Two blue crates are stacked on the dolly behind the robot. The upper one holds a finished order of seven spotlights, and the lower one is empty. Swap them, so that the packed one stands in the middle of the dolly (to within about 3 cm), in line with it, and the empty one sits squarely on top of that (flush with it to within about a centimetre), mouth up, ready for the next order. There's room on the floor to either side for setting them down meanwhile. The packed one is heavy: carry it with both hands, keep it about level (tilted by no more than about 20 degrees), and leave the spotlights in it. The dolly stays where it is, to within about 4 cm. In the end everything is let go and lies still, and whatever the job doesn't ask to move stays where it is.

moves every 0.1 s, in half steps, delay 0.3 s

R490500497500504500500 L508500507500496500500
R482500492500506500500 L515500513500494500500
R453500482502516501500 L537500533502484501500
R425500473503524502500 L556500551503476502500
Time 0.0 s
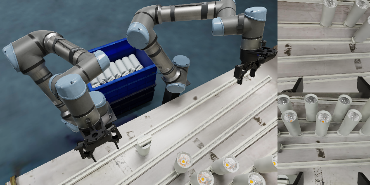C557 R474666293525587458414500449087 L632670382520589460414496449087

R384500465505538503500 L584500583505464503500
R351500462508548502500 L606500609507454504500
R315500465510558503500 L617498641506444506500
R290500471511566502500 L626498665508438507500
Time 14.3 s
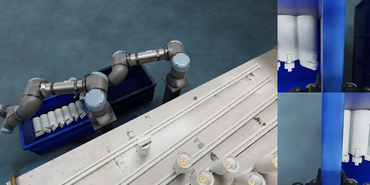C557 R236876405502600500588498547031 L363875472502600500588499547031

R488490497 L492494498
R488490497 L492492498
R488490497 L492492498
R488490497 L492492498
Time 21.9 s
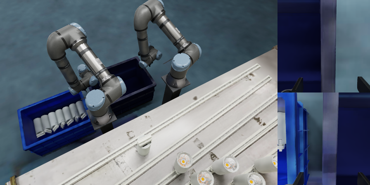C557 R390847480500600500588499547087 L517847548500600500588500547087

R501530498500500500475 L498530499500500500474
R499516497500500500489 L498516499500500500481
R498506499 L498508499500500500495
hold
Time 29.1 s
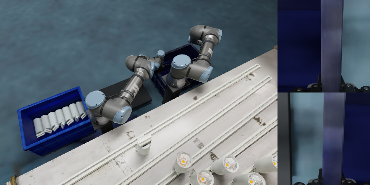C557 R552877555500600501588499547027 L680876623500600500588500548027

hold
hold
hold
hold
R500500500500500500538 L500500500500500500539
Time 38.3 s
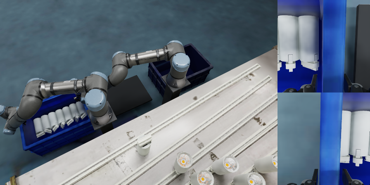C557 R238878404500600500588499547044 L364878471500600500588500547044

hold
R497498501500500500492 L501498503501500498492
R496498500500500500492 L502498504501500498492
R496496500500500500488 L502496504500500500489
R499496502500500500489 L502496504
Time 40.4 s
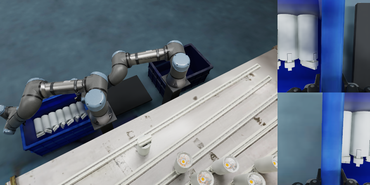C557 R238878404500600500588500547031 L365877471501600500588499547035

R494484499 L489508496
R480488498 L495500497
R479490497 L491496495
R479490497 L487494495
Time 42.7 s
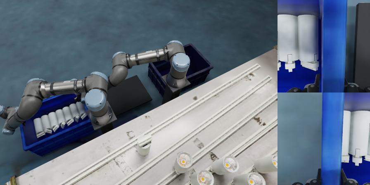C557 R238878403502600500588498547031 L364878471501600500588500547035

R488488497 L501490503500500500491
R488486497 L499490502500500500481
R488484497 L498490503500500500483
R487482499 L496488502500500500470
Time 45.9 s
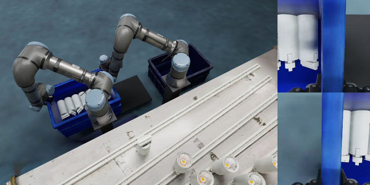C557 R308845444502600500588498547031 L435846512501600499588499547031

R701490620 L705490621
R701492620 L705490621
R702492621 L705492621
R702494621 L707494622
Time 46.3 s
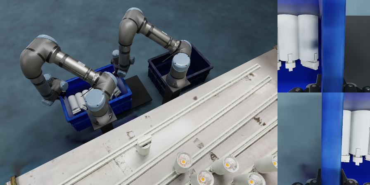C557 R330845457502600499588499547031 L457846524501600499588499547031

R702496621 L707496622
R690506614 L695506615
R681516607 L684516609
R646536587 L651534587
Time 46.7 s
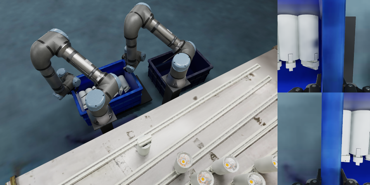C557 R358845473502600499588499547031 L485845541501600499588500547031

R618552568 L622550568
R578550545 L582550545
R545546530 L550546529
R522530517 L527532518
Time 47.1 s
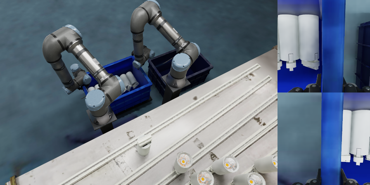C557 R379848485501600499588499547031 L506848553501600499588500547031

R508518509 L515520511
R501508505 L508510507
R500502504 L504502505
R498498503 L502500504
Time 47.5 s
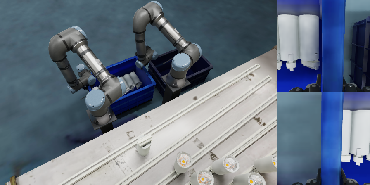C557 R384853488501600499588499547031 L511853556500600499588500547031

R497498505 L502498504
R495496504 L502498504
R495496504 L502498504
R495498504 L502500504
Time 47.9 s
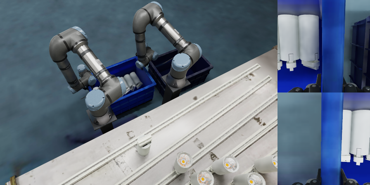C557 R385854488501600499588499547031 L511854556500600499588500547031

R496500502
R496502502 L502502504
R496502502 L502502504
R495502504 L502504504
R495502504 L501504503
R495502504 L501504503
R495502504 L502504504
R500500500 L500500500
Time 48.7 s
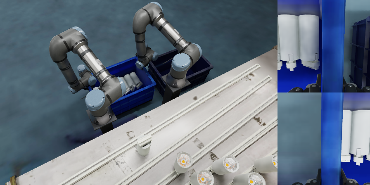C557 R385855488501600499588499547031 L512855556500600499588500547031

L500500500
hold
hold
hold
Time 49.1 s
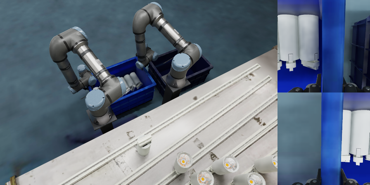C557 R385855488501600499588499547031 L512856556501600499588500547031

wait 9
R497500501500500500534 L500496500500500500535
R497500501500500500534 L500496500500500500535
R499490502500500500534 L500486500500500500535
R499478502500500500534 L500476500500500500535
R505448503500500500526 L505446503500500500534
R513420505500500500512 L516420505500500500519
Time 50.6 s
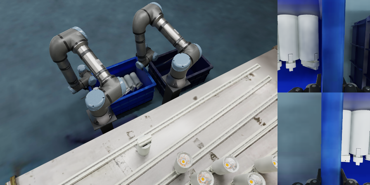C557 R385855488501600499588499547039 L512856556501600499588500547032

R554400522 L555402520500500500505
R594390538 L596392537
R639406555 L642406554
R672424569 L678424568
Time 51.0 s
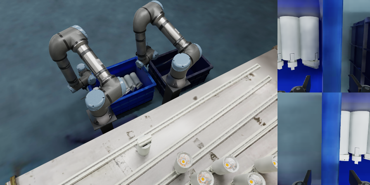C557 R386849489501600499588499547065 L512849557500600500588500547066

R696448576500500500522 L701448576498500499522
R711466582500500500522 L714466582498500499522
R717480584500500500522 L720480583500500500522
R720488587502500501522 L724488583500500500522
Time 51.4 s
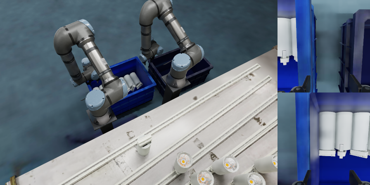C557 R402838496501600499588499547065 L529838564500600500588500547066

R721494588502500501507 L725492586500500500514
R724496588 L727496587
R724498588 L727496587
R725500586 L727496587
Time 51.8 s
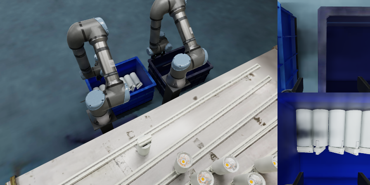C557 R425836505501600499588499547087 L552836573500600499588500547087

R724502583 L728498585
R724502583 L729500583
R724502583 L729500583
R726500584 L729500583
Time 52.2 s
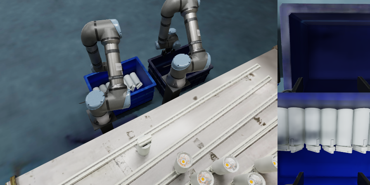C557 R451836516501600500588499547087 L578836584500600500588500547087

R726500584 L729500583
R726500584 L727500582
R724500583 L727500582
R724500583 L728500581500500500500
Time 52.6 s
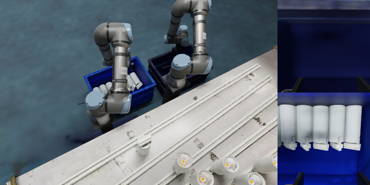C557 R477836527501600500588499547087 L605836595500600500588500547087

R724504583 L728504581
R724508583 L728508581
R721524581 L724526580
R719540580 L720540578
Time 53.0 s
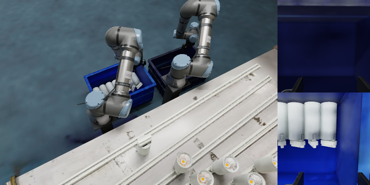C557 R507836539501600500588499547087 L635836607500600500588500547087

R700572574 L701574572
R682600565 L683600564
R639618548 L640618546
R601626533 L602628531
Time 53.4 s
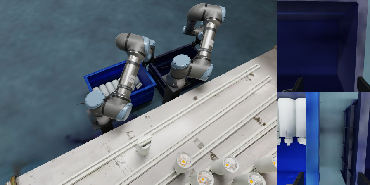C557 R533840550501600500588499547087 L661839618500600500588500547087

R563608518 L564610516
R537590508 L538590506
R520560502 L521560500
R510536499 L511538497
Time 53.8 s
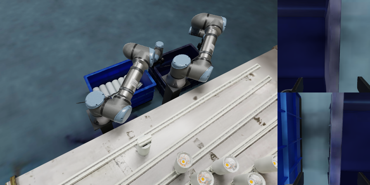C557 R549853556501600500588499547087 L677853624500600500588500547087

R504520498 L506520497
R502510497 L503512495
R502506497 L503506495
R502504497 L503504495
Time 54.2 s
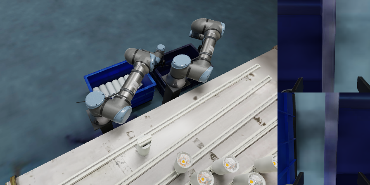C557 R551860556501600500588499547087 L680860624500600500588500547087

R502502497 L502502497
hold
hold
hold
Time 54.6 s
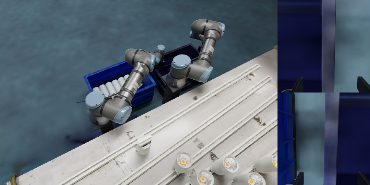C557 R552861556501600500588499547087 L680861624500600500588500547087

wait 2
R500508500 L500508500
R500516500 L500516500
R502542501499500502500 L499542497
R504564500 L499566497500502500500
R504584500501502503482 L499584497500502500483
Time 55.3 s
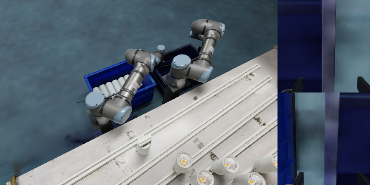C557 R552861556501600500588499547087 L680861624500600500588500547087

R503596502501502503482 L499598497500502500483
R502586501502502501460 L499586497500502500460
R502572501500500500460 L499572497502502501460
R502548501500500500471 L499548497502502501463
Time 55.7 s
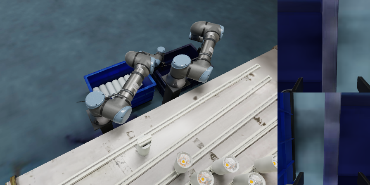C557 R552869556500600500588500547087 L680869623500600499588500547087

R502530501500500500475 L500530500502502501474
R502516501500500500489 L500516500500500500481
R500508500 L499508502500500500495
hold
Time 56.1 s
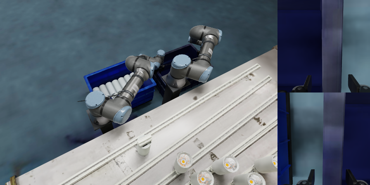C557 R552877556500600500588500547051 L680877623500600499588500547056

hold
hold
hold
hold
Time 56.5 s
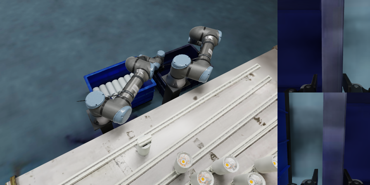C557 R553878556500600500588500547044 L680878623500600500589500546044

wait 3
R499498502500500500492 L502498501500500500492
R499496502500500500492 L502496501500500500492
R499496502500500500488 L502496501500500500489
R499494502500500500489 L502494501
R499494502500500500493 L502492501500500500490
R501492503500500500493 L502492501500500500494
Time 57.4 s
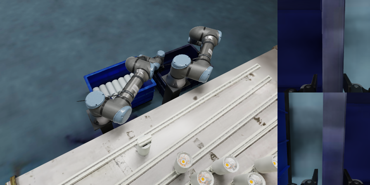C557 R553878556500600500588500547040 L680878623500600499588501547042

R500488504500500500493 L502490501500500500491
R500488504500500500493 L502490504500500500493
R500488504500500500483 L502490504502500501482
R500490504500500500484 L502488504502500501483
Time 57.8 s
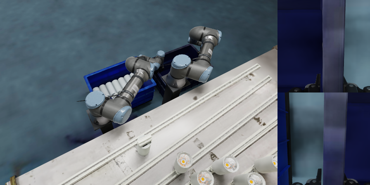C557 R552878556500600500589500547030 L680878623500600499588501547032

R501488505500500500472 L502488504502500501472
R503486506500500500472 L501484505502500501473
R505474507503500499472 L503474506502500501473
R505466507 L502464508501500498473
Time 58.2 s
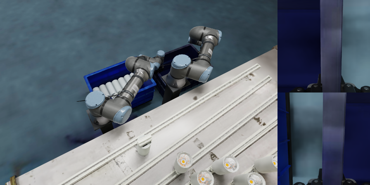C557 R552878555500600499589501547027 L680878623500600499589501547027

R505434507 L502432508
R505408507 L502406508
R505364507 L502362508
R505330507 L504326509
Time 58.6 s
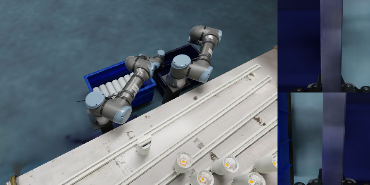C557 R552876555500600499589501547027 L680875623499600499589501546027

R506298506 L503296506
R506278506 L503274506
R505266503 L502262504
R505258503 L502256504
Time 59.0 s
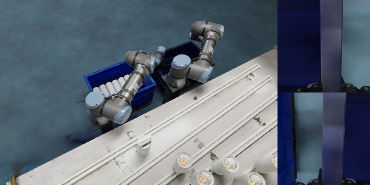C557 R552860556500600499589501547027 L680860623500600499589501547027

R503256502 L499252502
R502254501 L497250501
R490256494 L487252495
R479256488 L475254488
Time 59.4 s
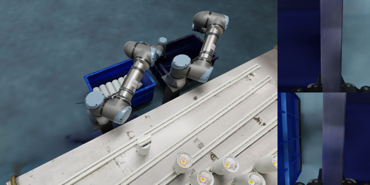C557 R552832556500600500588501547027 L680832623500600499589500547027

R454264476 L448262477
R431272467 L427268467
R401294452 L394290452
R375314440 L368310440
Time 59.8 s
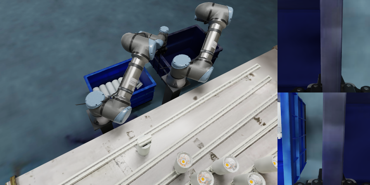C557 R550804555500600500588501547027 L679803623500600499589500547027

R347348425 L340344426
R328376415 L319372417
R311410407 L303408409
R301436404 L293434406
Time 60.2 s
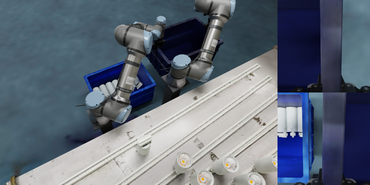C557 R538780549500600499588501547027 L666779617500600499589500546027

R294460400 L286458402
R291476398 L283474400
R289486397 L281484399
R289490397 L282488397502498501490
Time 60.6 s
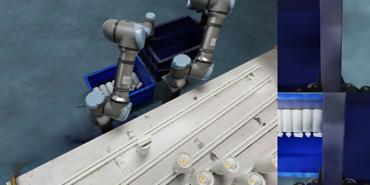C557 R514770538500600499588501547027 L642769606500600499589500546027

R289494397500498500490 L282492397
R289494397 L282492397
R289496397 L282494397
R288496399 L280494396
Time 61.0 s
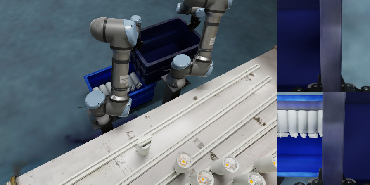C557 R488768525500600499588501547027 L616768594501600499588500547027

R288496399 L280494396
R288496399 L280494396
R288496399 L280496396
R288498399 L280496396
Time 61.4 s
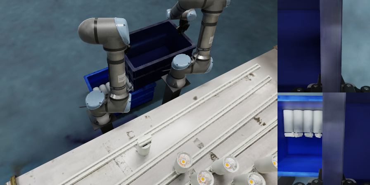C557 R462768513500600499588501547027 L590767582501600499588500547027

R288498399 L280496396
R287498398 L280496396
R287500398 L280498396
R287502398 L279500395
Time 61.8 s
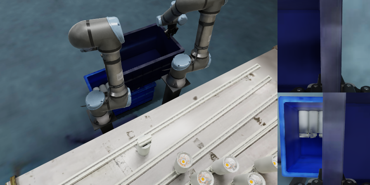C557 R440768502500600499588501548027 L567767571501600499588500547027

R300516403 L291512402
R313528408 L304524408
R350546427 L342544425
R385562443 L376560442501498503490
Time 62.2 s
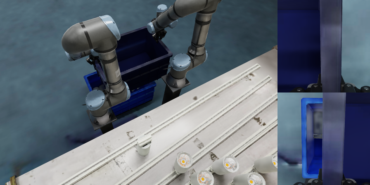C557 R410768488500600499588501548027 L538768558501600499588499547027

R427562463 L419558460
R456556479 L451552476
R478540490 L471534486
R490526497 L483520493
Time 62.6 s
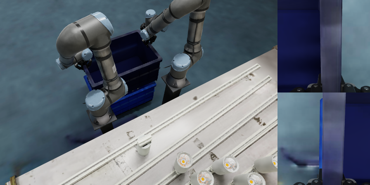C557 R394772480499600499588501548027 L521772550501600500588499547027

R497514501 L490510497
R499508502 L494504499
R501504503 L494500499
R501504503 L494500499
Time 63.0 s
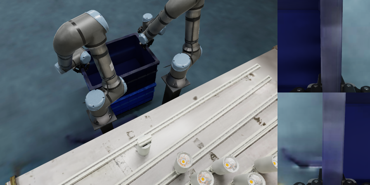C557 R390778478500600499588501548027 L517777548501600500588500548027

R501502503 L494498499
R501502503 L496498500
R502504501 L495498497
R500506500 L496498495
R500506500 L494498494
R500506500 L494498494
R500506500 L495500497
R501508503 L494500499
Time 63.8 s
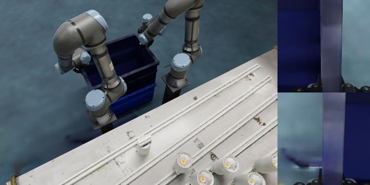C557 R390778477500600499588501548027 L517778547501600500588500548027

R501508503 L494500499
R501508503 L496502500
R501508503 L496504500
R501508503 L496504500
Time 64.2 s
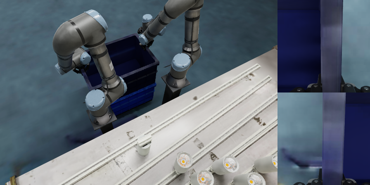C557 R390779477500600499588501548027 L517778547501600500588500548027

R501508503 L496504500
R501508503 L496504500
R501508503 L496504500
R501508503 L496504500
